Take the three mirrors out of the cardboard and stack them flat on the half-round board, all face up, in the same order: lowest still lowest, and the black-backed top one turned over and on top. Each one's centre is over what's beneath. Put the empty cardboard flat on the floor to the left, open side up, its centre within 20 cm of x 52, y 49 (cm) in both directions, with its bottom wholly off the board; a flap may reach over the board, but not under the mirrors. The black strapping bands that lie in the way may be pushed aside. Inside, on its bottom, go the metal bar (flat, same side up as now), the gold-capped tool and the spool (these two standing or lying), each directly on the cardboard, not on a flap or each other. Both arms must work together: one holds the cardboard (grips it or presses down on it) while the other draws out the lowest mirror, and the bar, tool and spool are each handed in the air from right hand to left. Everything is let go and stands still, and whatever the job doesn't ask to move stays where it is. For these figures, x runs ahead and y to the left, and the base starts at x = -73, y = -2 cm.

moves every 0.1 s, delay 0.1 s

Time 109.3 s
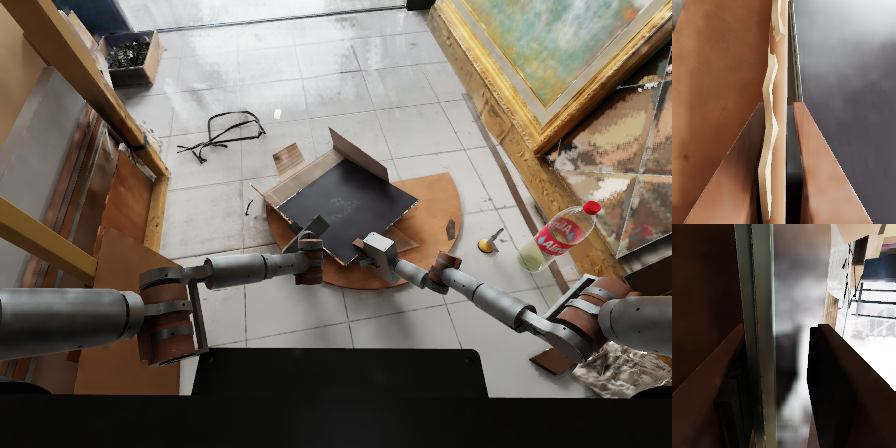C558 R516723369436542564472409531019e598637279 L474721377484582554570471565002e429624298 E500558

R509500491
R510500490
R510501490
R508501492
R508501492
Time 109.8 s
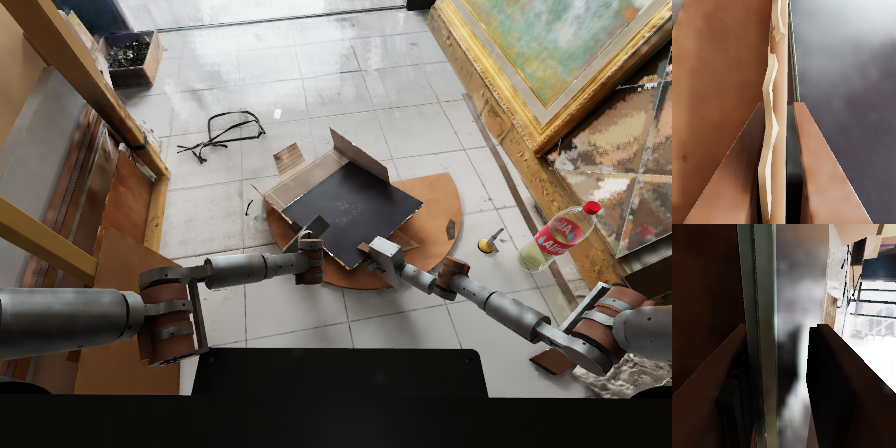C558 R520722365436542564472409531018e605639274 L474721377484582554570470565002e429624298 E500558

R509501490
R510501489
R507501494
R507501494
R508500491
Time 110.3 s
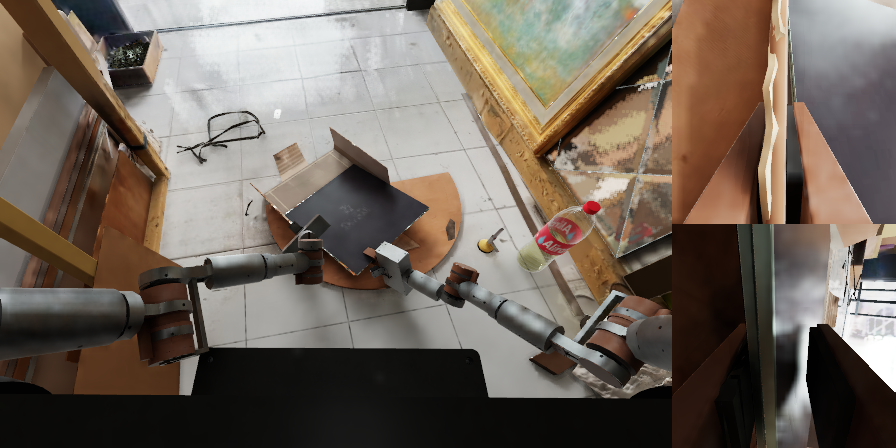C558 R524723361436542564472409531018e611641270 L474721377484582554570471565002e429624298 E500558

R510501490
R509501492
R509501491
R510501490
R510501490
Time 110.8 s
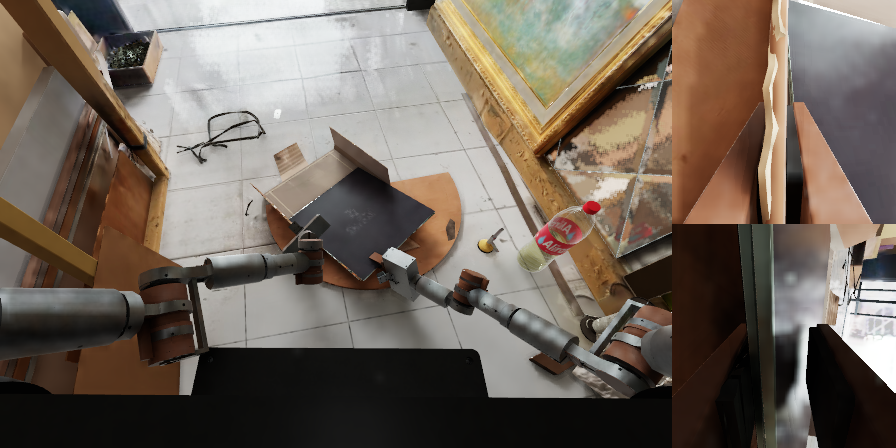C558 R529723356436542564472409531018e616642266 L474721377484582554570471565002e429624298 E500558

R509501492
R509501491
R510501490
R510501490
R509501492
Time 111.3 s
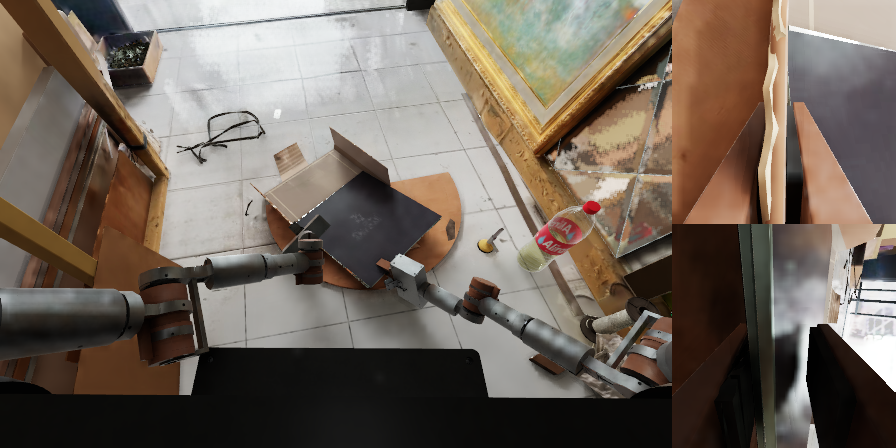C558 R534723351436542564472409531019e622642261 L474721377484582554570470565002e429624298 E500558

R509501492
R510501491
R511501490
R509501492
R509502492
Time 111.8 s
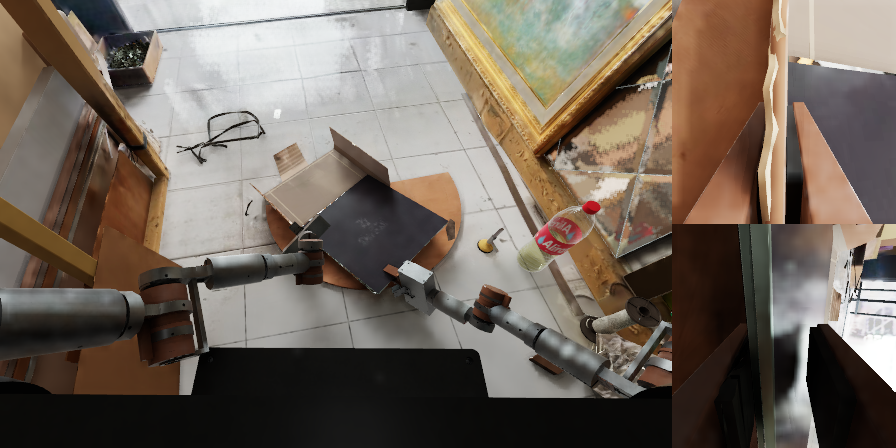C558 R539723346436542564472409531019e626642256 L474721377484583554570470565002e429624298 E500558

R510501491
R510501490
R509501492
R508502493501501499490
R508501493
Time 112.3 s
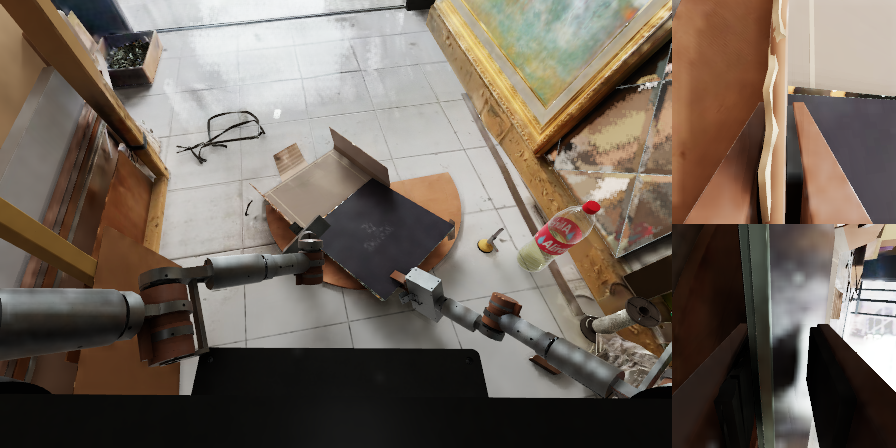C558 R543724342436542564472409531019e630642252 L474721377484583554569470565002e430624298 E500558

R507501493
R507501494
R506501495
R506501495
R503500498
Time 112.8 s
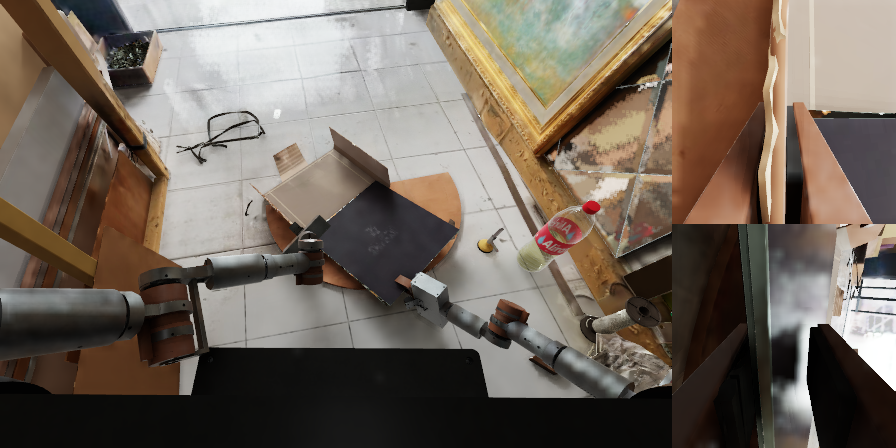C558 R546724338437542565471409531019e632641248 L475721377485583554569470565002e430624297 E500558

R503501498
R504500497
R504500497
R504501497
R504501497
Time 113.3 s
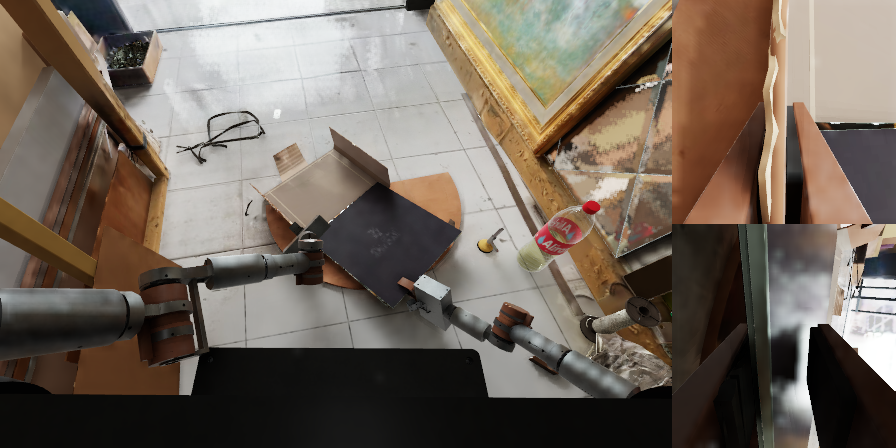C558 R548724337437542565471409531019e633641246 L475721377485583554569470565002e430624297 E500558

R503500498
R503500498
R503500498
R502500499
R502500499
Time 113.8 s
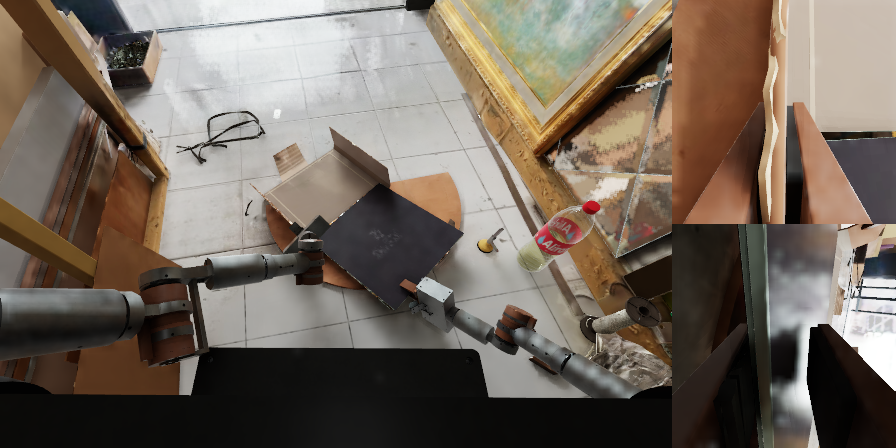C558 R549724335437542565471409531019e634641244 L475721377485583554569470565002e430624297 E500558

R503500499
R502501499
R502501499
R502500499
R502500499
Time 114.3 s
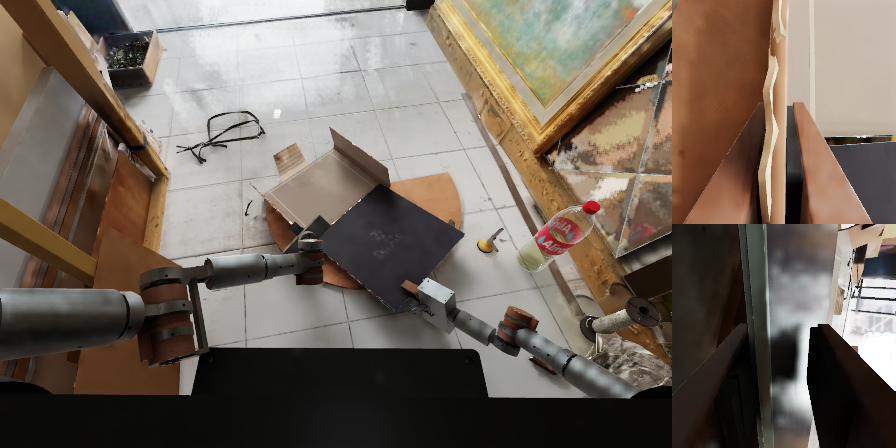C558 R550724334437542565471409531019e634641244 L475721377485583554569470565002e430624297 E500558

R503500499
R503500499
R502500498
R502500499
hold
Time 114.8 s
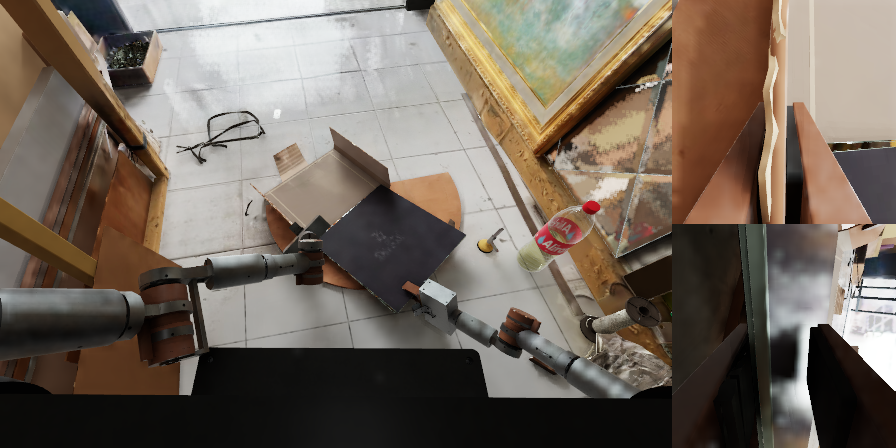C558 R551724334437542565471409531019e635641243 L475721377485583554569470565002e429624298 E500558

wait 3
L498501502
L496501504
L493500507
L491501509
L493501507
L494500507
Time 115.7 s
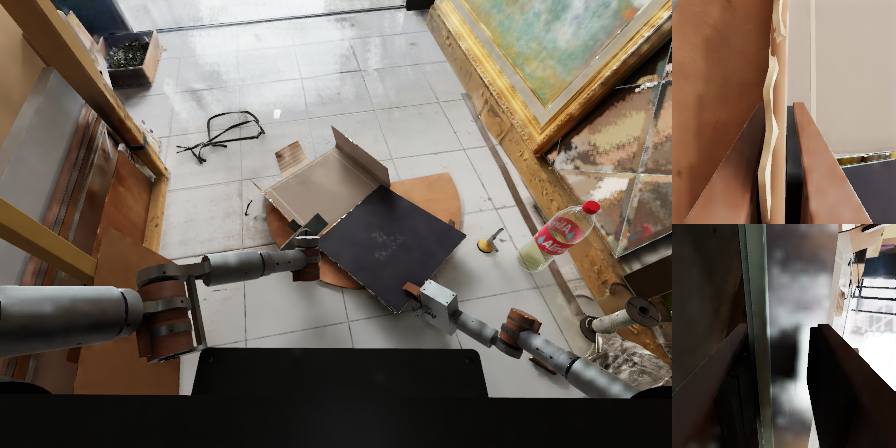C558 R551725333437542565471409531019e635641243 L473721379485583554572471563002e428624299 E500558

L491501509
L491501510500497498499
L490500509500497498498
L488500509501497499498
L487501509500497499498
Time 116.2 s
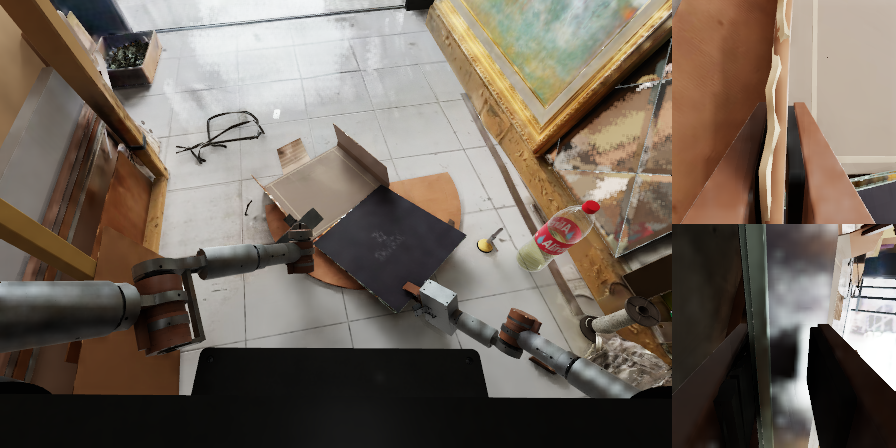C558 R551724333437542565471409531019e635641243 L470721384486583554573471562003e426623301 E500558

L488500509500497499498
L487500509500497499498
L487501508
L489500506500497499497
L489500505499497500497
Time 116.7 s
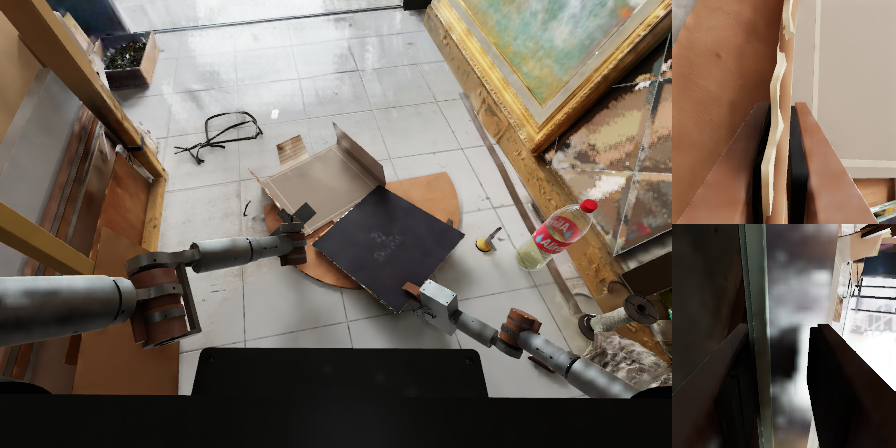C558 R551724333436542565471409530019e635641243 L464721389486583554574473561004e424622304 E500558

L487501506
L486500507500497499497
L486500506500497500497
L486501505499498500497
L486501505
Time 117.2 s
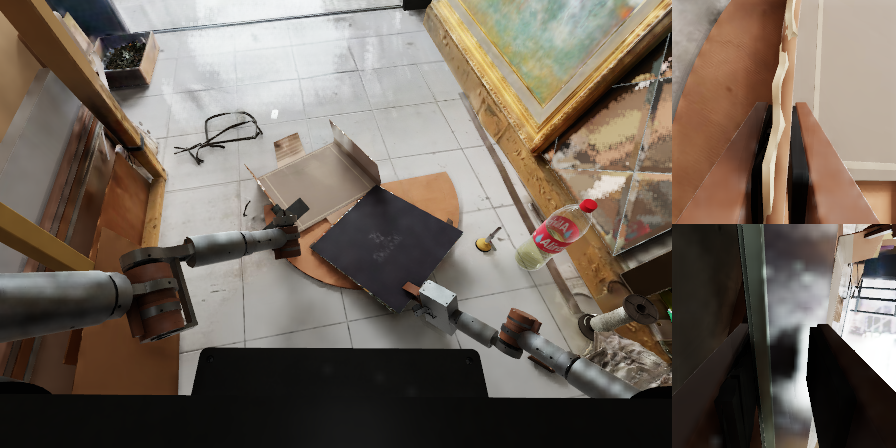C558 R551725333437542565470409529019e635641243 L459721392485584553576475561004e421622306 E500558

L485501506499497500497
L485501505
L491500503500497499496
L490501503
L486501504500497499496
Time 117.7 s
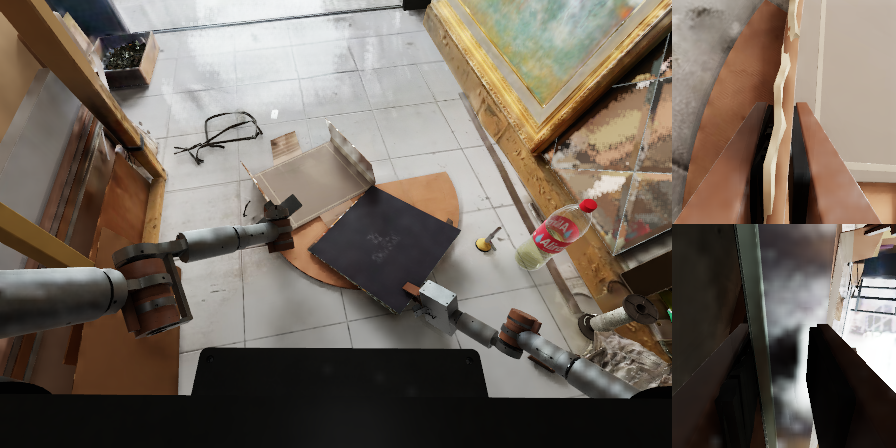C558 R551724333436542565471409530018e635641243 L453720395484584551577478560005e418621307 E500558

L484501504499497500496
L484501504
L488501504500497499496
L488501503500497500496
L486501503
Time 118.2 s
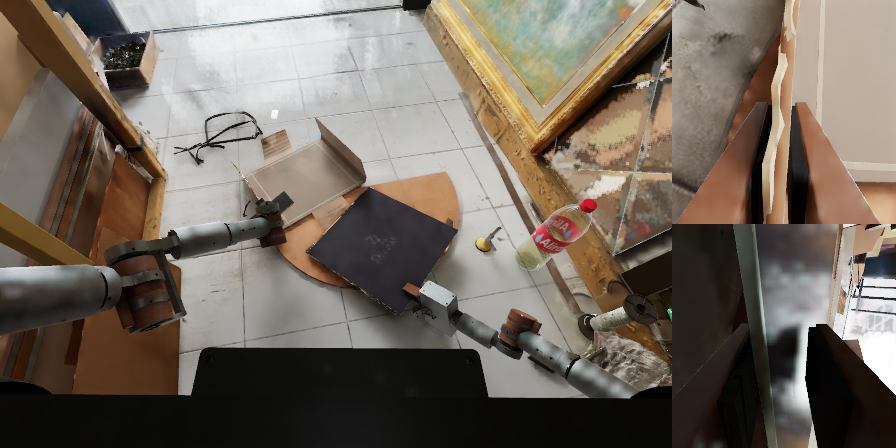C558 R551725333436542565471409530018e635641243 L446721397482585550576480562004e414621308 E500558

L485501504499499500497
L484501503499499501497
L487501503
L486502503499499500498
L485501502
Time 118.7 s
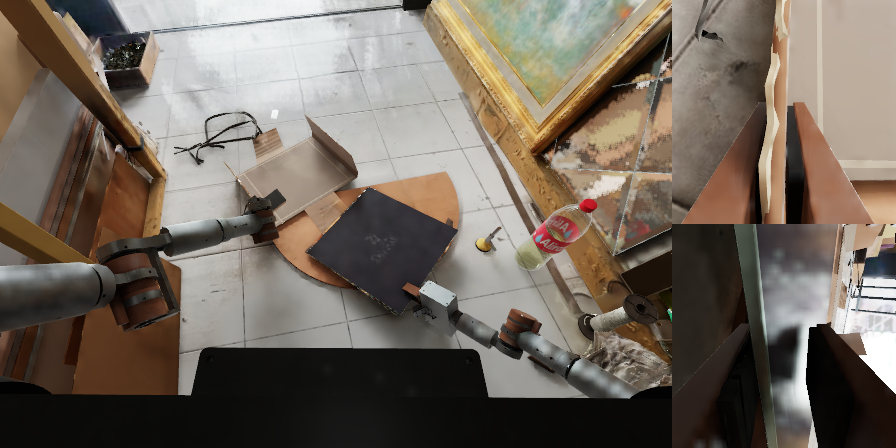C558 R551725333436542565471409530018e635641243 L440721399481585549577482561003e410621310 E500558

L485501502499499501498
L485502502e491498505
L486500503499500501499
L485501503
L485501502499500501499
